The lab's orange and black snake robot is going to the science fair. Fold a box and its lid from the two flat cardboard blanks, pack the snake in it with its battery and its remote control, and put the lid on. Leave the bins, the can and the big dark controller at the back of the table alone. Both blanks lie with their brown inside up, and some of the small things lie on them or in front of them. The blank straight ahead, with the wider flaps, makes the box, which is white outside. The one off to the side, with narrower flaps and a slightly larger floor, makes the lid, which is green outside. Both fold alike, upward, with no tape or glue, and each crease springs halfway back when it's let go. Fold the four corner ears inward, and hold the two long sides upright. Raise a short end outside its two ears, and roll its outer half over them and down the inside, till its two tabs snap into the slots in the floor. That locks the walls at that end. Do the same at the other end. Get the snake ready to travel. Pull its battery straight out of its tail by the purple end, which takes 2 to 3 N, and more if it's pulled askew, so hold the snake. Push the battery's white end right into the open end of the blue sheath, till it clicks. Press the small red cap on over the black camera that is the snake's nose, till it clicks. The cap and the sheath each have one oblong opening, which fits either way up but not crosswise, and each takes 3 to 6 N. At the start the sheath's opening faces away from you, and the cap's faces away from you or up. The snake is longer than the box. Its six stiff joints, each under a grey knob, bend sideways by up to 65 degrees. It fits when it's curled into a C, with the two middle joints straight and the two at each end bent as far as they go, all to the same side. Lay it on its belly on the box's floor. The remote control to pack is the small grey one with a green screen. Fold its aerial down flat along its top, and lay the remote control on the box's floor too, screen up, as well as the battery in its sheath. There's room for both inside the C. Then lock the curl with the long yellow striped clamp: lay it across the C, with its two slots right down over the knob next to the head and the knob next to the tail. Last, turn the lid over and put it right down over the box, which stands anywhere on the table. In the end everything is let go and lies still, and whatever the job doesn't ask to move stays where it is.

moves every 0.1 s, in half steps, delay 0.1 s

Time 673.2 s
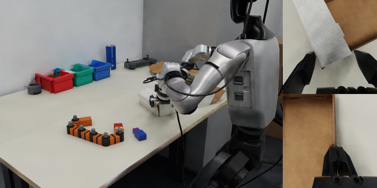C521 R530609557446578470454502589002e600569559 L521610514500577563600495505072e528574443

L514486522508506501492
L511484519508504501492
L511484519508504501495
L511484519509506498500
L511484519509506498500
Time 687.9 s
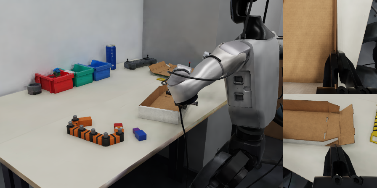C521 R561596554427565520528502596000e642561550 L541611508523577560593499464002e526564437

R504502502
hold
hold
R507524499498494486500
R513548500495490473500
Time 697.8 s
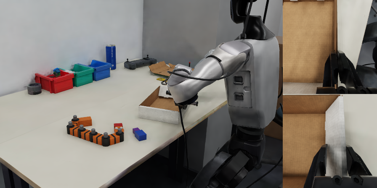C521 R537612553444579523538500592030e608578554 L541611508524577560593499464002e526564437

R503522495495498488494
R502514490496496493494
R505510493496496495500e495510491
R505508496e499512490
R504506502497498497491
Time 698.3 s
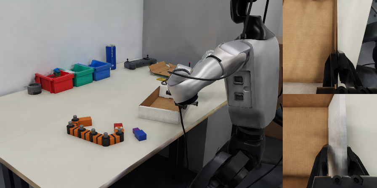C521 R538615553448583521537500593025e606578554 L541611508524577560593499464002e526564437

R504504505500500497491
R504502505499500498488
R505502506500500500491
R503502503500498500485
R501502502502500499487
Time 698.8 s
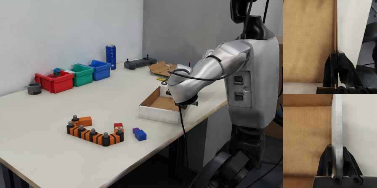C521 R539615554448583520537501593011e607579553 L541611508524577560593499464002e526564437

R502502499502498499492
R502502499500498497492
R502502499500498497492
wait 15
R502502499500500500522
R502502499500500500522
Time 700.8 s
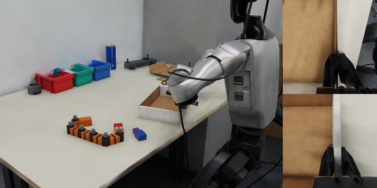C521 R539615555449584520537500593011e607579554 L541611508524577560593499464002e526564437

R499498498500502503515
R495500491
R495500491
R496500493
R499498496
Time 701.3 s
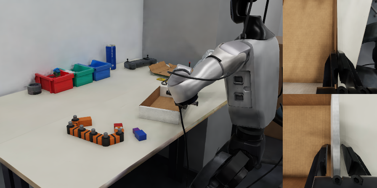C521 R539615555449584521538500593028e607579554 L541611508524577560593499464002e526564437

R497468497503496513500
R497438500509494526500
R495434504510494528500
R498428510512496529500
R504422520511500532500
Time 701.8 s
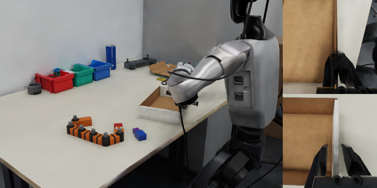C521 R539606554437575522534501594028e613577554 L541611508524577560593499464002e526563437

R520440543511508525500 L500500503500508500499
R530462561506514516500 L500500506500516500499
R535478570505516509500 L499502508501522502499
R538482573504518507500 L496502511503522503499
R540484576505520506500 L495502512503522503499
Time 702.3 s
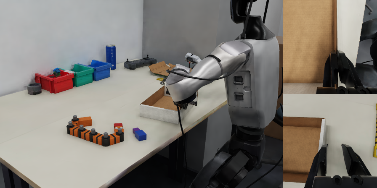C521 R546599564432568529540501592028e622574555 L542611508531577556589497455002e525563439

R541486580505520506500 L495502512503522503499
R529488562504516505500 L495502509501514504499
R530488564504516505500 L495502509501514504499
R537490568503518503500 L496500511503516503499
R548490582504522502500 L495500512503520503499
